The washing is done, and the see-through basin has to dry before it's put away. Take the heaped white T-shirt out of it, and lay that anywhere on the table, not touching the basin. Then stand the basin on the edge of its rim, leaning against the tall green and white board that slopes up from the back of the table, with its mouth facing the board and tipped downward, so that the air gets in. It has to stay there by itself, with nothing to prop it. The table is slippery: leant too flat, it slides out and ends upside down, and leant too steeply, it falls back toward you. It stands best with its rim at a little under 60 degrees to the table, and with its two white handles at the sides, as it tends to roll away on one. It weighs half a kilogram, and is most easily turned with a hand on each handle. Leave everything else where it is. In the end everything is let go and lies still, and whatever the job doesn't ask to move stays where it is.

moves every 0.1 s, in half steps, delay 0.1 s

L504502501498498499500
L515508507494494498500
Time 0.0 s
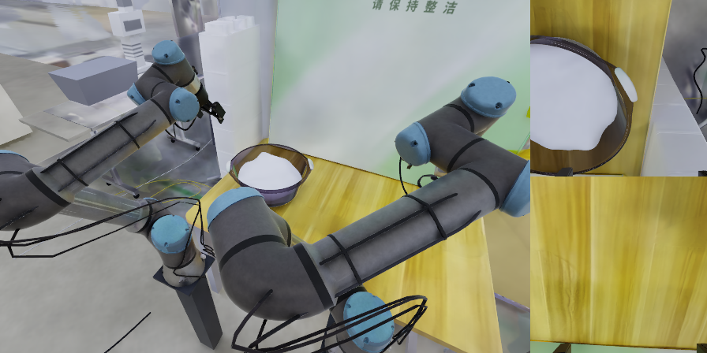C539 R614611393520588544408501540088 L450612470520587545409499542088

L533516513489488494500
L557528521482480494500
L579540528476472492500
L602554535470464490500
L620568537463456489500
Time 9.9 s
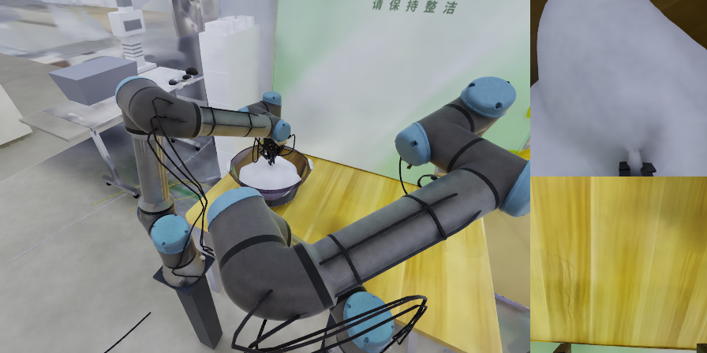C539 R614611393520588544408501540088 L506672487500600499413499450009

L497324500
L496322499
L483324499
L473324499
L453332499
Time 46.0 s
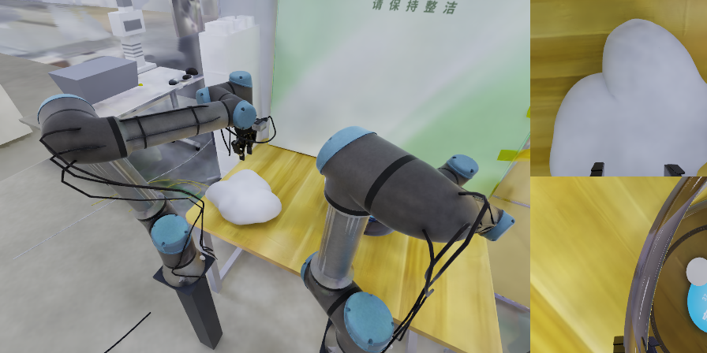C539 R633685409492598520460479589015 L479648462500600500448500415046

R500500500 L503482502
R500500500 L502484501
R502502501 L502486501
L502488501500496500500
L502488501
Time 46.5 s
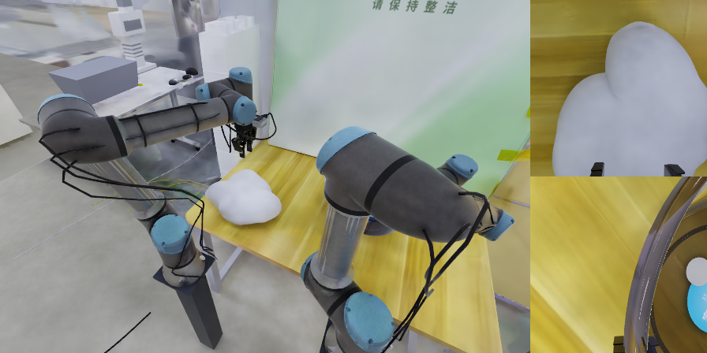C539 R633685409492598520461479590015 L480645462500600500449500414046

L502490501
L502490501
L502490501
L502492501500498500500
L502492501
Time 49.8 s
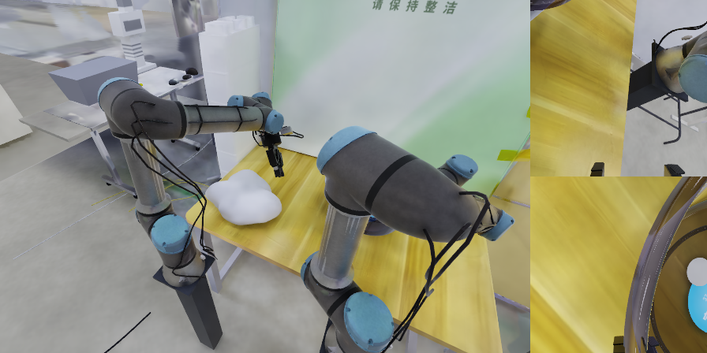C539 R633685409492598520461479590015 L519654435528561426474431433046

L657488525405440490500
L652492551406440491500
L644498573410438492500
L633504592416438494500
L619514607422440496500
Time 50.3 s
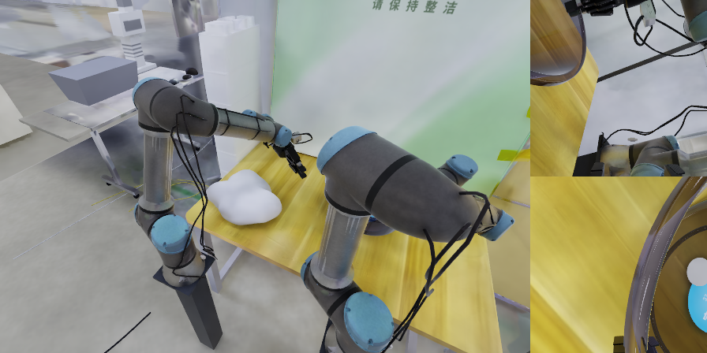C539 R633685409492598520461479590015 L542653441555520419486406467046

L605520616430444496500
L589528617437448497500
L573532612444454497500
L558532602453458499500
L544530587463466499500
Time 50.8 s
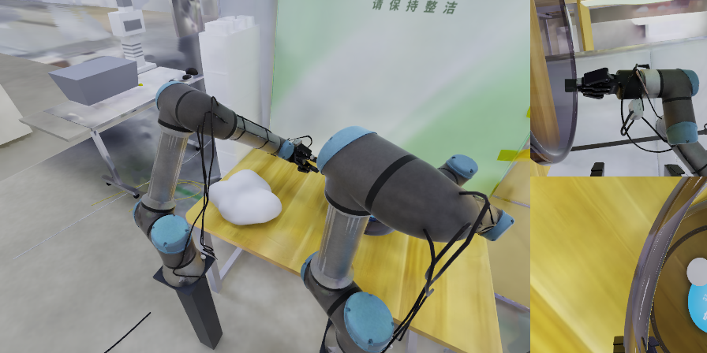C539 R633685409492598520461479590015 L556656457576493435489401498046

L530524563473476499500
L518516542483484499500
L510510523490492500500
L506504512496496499500
L502502507
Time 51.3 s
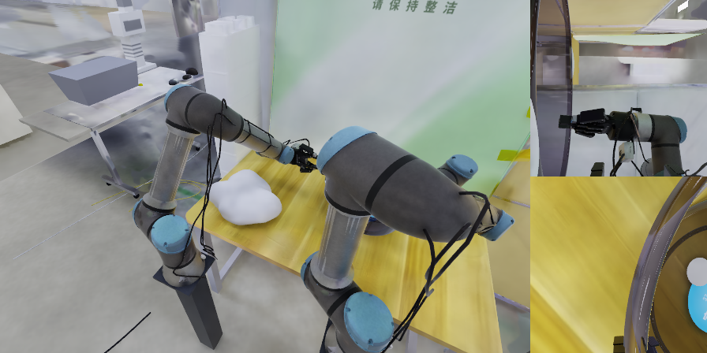C539 R633685409492598520461479590015 L560659465582486444489401508046

hold
hold
hold
hold
hold
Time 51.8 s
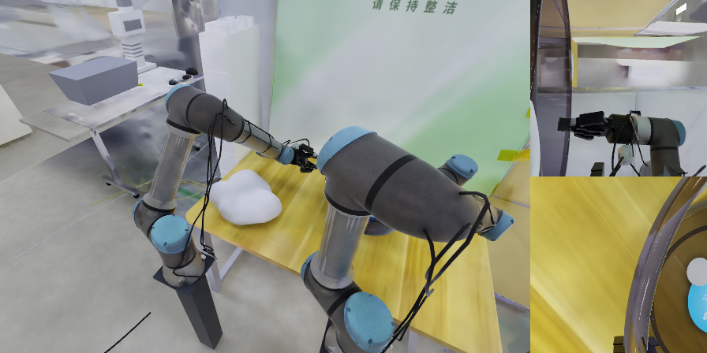C539 R633685409492598520461479590015 L560659465582486444488401508046

hold
R500500500500500500540 L500500497500500500514
R500500500500500500540 L500500497500500500514
R500500500500500500540 L500500497500500500514
R500500500500500500540 L498500499500500500514
R500500500500500500531
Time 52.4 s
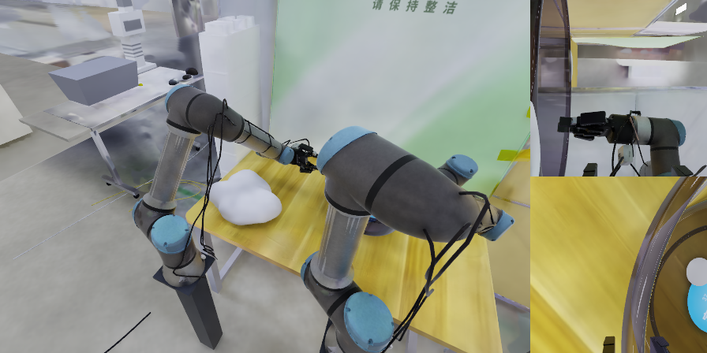C539 R633685409492598520461479590044 L560659465582486445488401508060

R500500500500500500515
R500500500500500500505
R500500500500500500505
hold
hold
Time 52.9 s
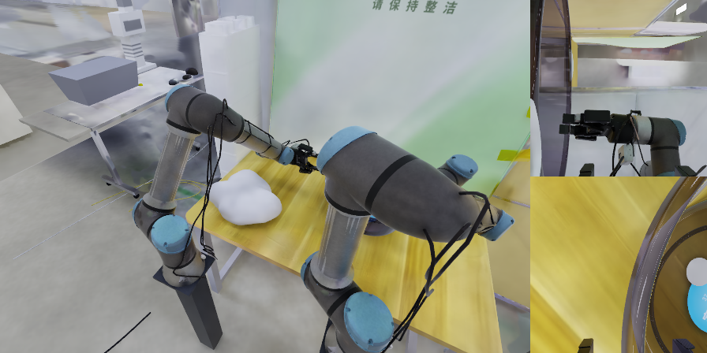C539 R633685409492598520461479590060 L560659465582486444488401508060

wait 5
R501488498 L502502501
R501476496 L502502501
R503464492 L500504500
R505456491499502502500 L500504500
R506454489 L500506500
R506452489 L500506500
R506452489 L500508500
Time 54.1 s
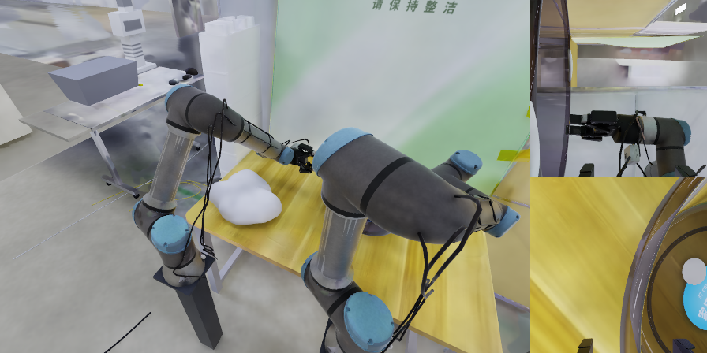C539 R633679408491598519462479590060 L560659465582486444488401508060

R507454490 L500508500
R513458493491506508500 L500512500
R521462496485512516500 L500514500
R527466498480518520500 L500514500
R533472500474522528500 L500516500
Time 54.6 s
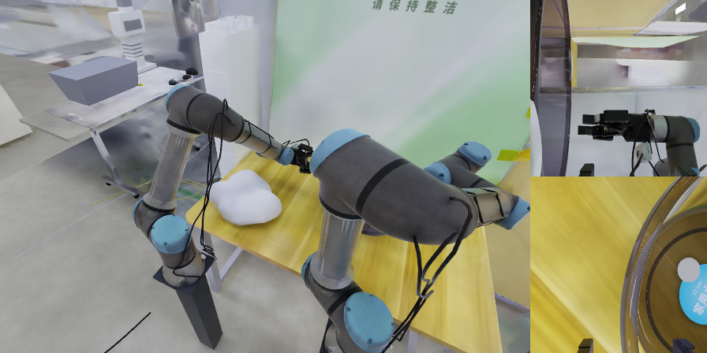C539 R635673407488598516465481592060 L560660465582486444488401508060

R538478504470526530500 L500518500
R532484504472522526500 L500516500
R534486506471524528500 L500518500
R535488507468526531500 L500518497
R531492506474522528500 L500516497
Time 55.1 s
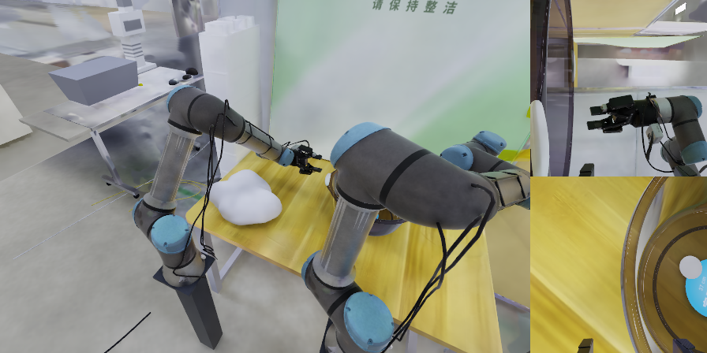C539 R640670408476597504479491597060 L560661465582486444488401508060

R534492506472524529500 L500516497
R535494507470526530500 L498518499
R531494506475522526500 L500516500
R534494506471524528500 L500516500
R536494505470526530500 L500518500
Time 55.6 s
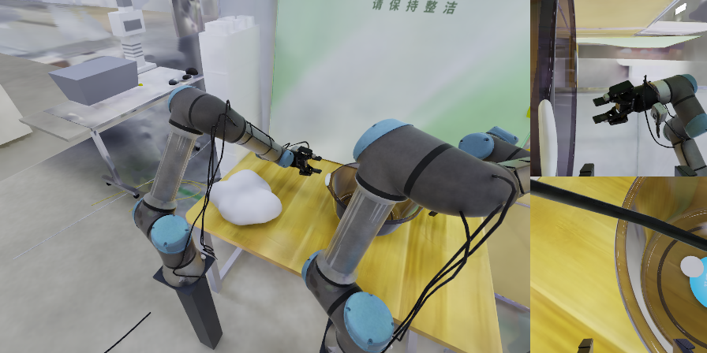C539 R645668409461592494492503600060 L560663465582486444488401508060

R532496504475522526500 L500516500
R535496507472524529500 L498518499
R537494508471526531500 L500518497
R531496506475522526500 L500516497
R534494508472524529500 L498516499
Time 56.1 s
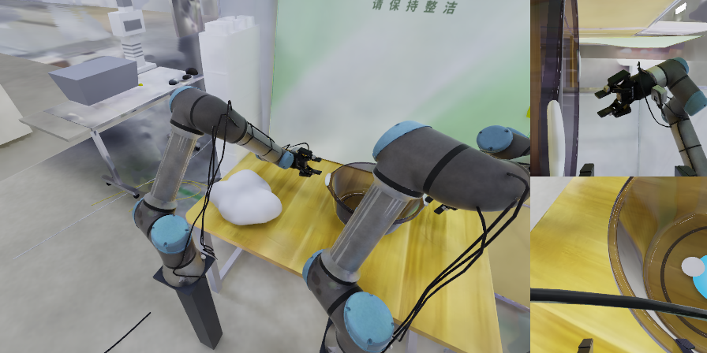C539 R650667410447584487503517599060 L560665465582486444488401508060

R537494508468526531500 L500518500
R531496506474522528500 L500516500
R532496507470524530500 L500518500
R535496510468526531500 L500518500
R527496508475522526500 L500516497
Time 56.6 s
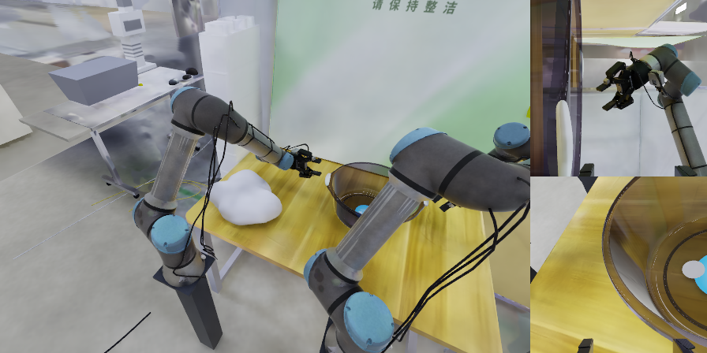C539 R655666411434573483511532594060 L560667465582486444488401508060

R530498510472524529500 L500516497
R531498512470528532500 L500518497
R534498511465530536500 L498520499
R537500514462534539500 L500520500
R536502515458534541500 L500522500
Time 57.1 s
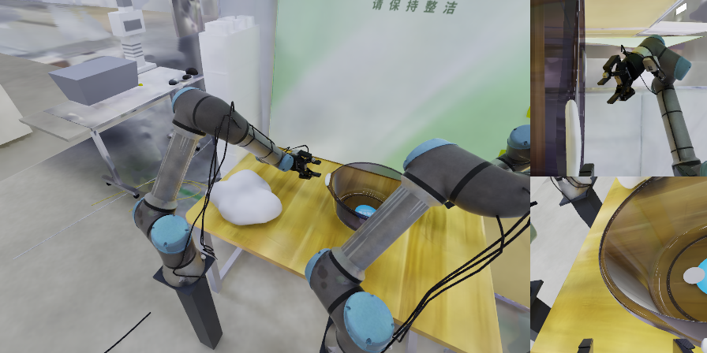C539 R660665413421558483517549585060 L560668465582486444488401508060

R535504517458536541500 L500522500
R532506517458536541500 L498522499
R531508519460536542500 L500522497
R528510519459536544500 L500522497
R526514522459536544500 L500522497
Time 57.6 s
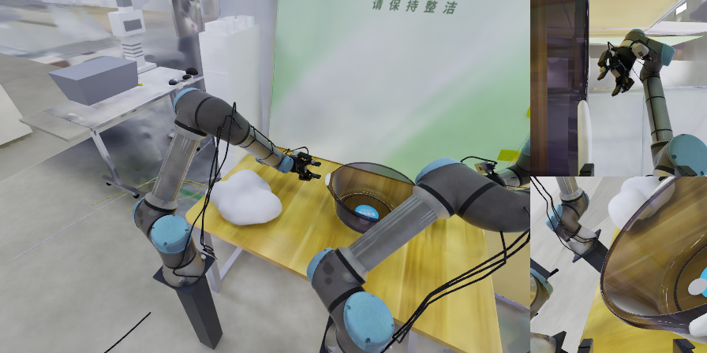C539 R665666416408537489519570569060 L560671465582486444488401508060

R523518523459536544500 L498522499
R519520525459536544500 L500522500
R513524525457536543500 L500522500
R510528526458534541500 L500522500500498503500
R507522520467526533500 L498518499
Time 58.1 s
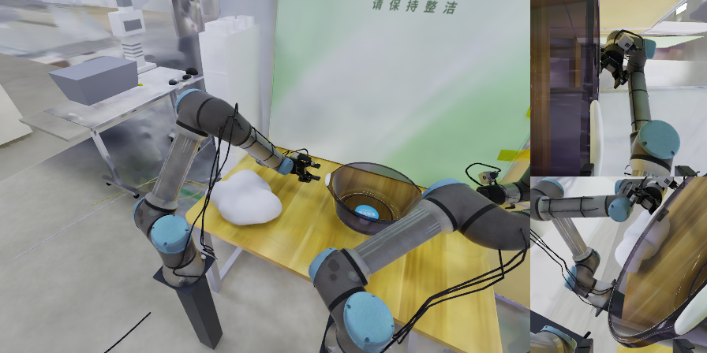C539 R667668420401514501513586549060 L560673465582486444488401508060

R505524519471524531500 L498518499
R504524518472524529500 L500514500
R504522518475522526500 L500514500
R502524517475522526500 L500514500
R502522517475522526500 L500514500
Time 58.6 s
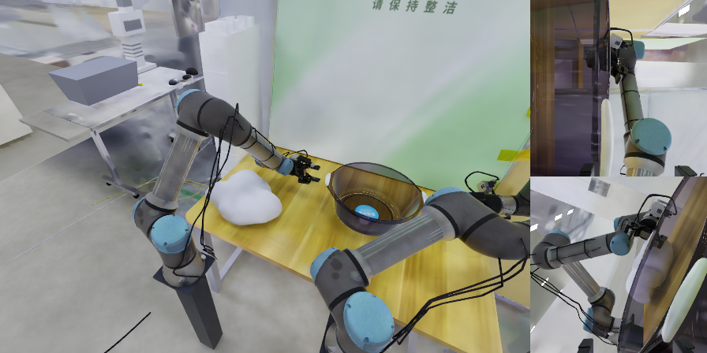C539 R668671423401500512505594535060 L560675465582487445489401507060

R503522515476520525500 L500512500
R502520514477518523500 L502512501
R503520512481516521500 L500512500
R501518511483516519500 L500512500
R501516511484514518500 L500510500
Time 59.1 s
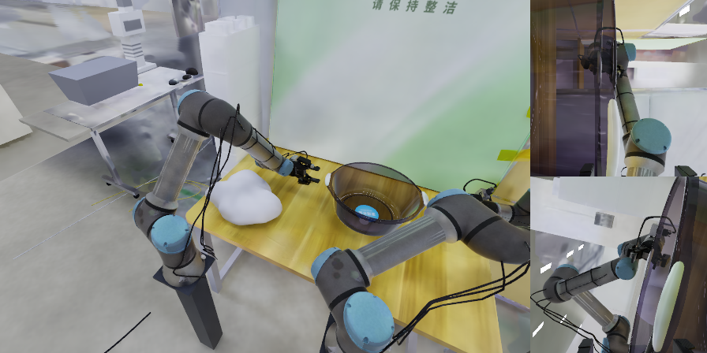C539 R668674425403491522496597524060 L560677465582487445489401507060

R501516511485514516500 L500510500
R503512510486512515500 L500510500
R501510508487512513500 L500508500
R502506507490510510500 L500508500
R501506506490508510500 L500508500
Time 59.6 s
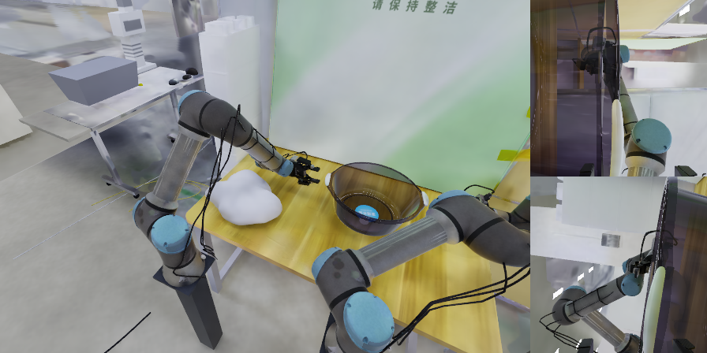C539 R668677426406485529490598517060 L560677465582487445489401507060

R502504504491508508500 L500508500
R502506504491506508500 L500508500
R502504504492506507500 L500506500
R502504504492506507500 L500504500
R501504506494508508500
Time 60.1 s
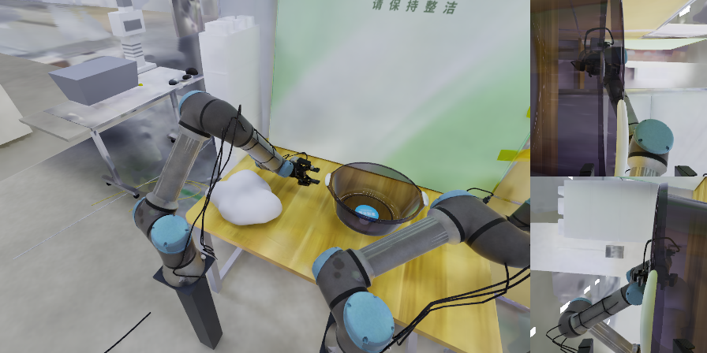C539 R668678427407483533486598513060 L560679465583487445489401507060

R501504506494508508500 L500502500
R502506507494508508500
R504504505492508507500 L501502498
R504504505491506508500
R502504504491506508500 L501502498
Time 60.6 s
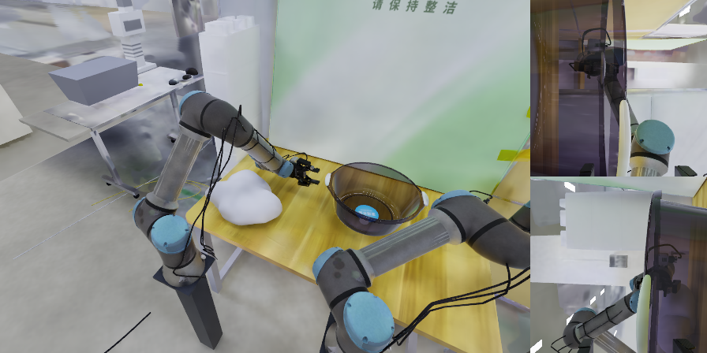C539 R668678428409480537483598510060 L560679465583487445489401507060

R502502504494504505500
R502502501496504505500
hold
hold
hold
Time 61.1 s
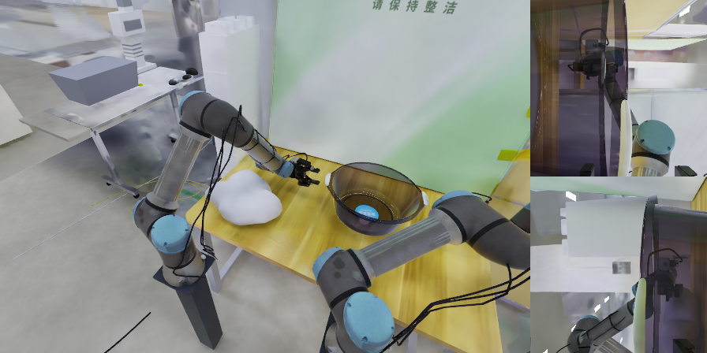C539 R669679429410479539481598508060 L560679465583487445489401507060

hold
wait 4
R491500505 L508500499
R484500511 L518500496
R477500513 L525500494
R474500518 L529498495
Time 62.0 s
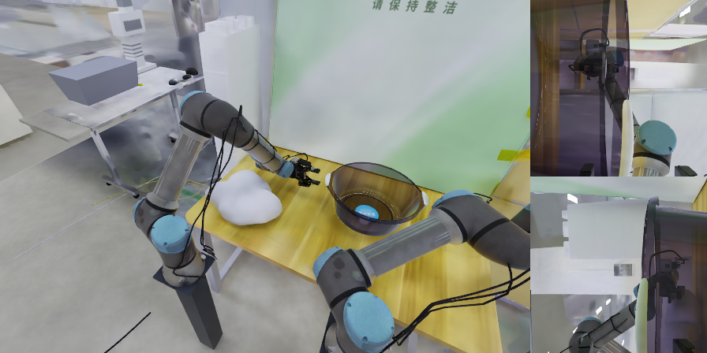C539 R668679429411479540480598508060 L561679465583487445489401507060

R474500518 L529498495
R475500516 L528498494
R476500515 L526498495
R477500513 L524498495
R480502513 L521498496
